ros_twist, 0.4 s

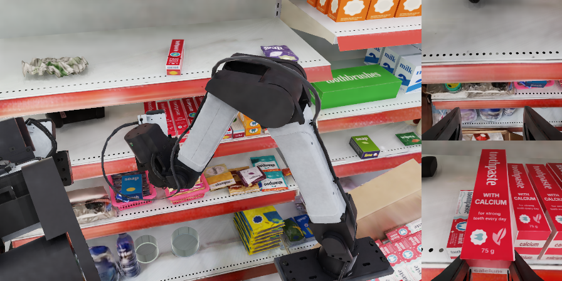R 384 60 59, 95 -1 -30, 1 -100 4, 30. L 295 283 103, 82 1 -58, 0 -100 -1, 50. Camera -304 86 605, 76 -19 -63, -24 -97 0

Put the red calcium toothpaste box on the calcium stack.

right_twist: {linear: {x: 0.025, y: 0.005, z: -0.020}, angular: {x: 0.06, y: 0.20, z: 0.11}}
right_gripper: {position: 0.024}
left_twist: {linear: {x: 0.000, y: 0.000, z: 0.000}, angular: {x: 0.00, y: 0.00, z: 0.00}}
left_gripper: {position: 0.049}
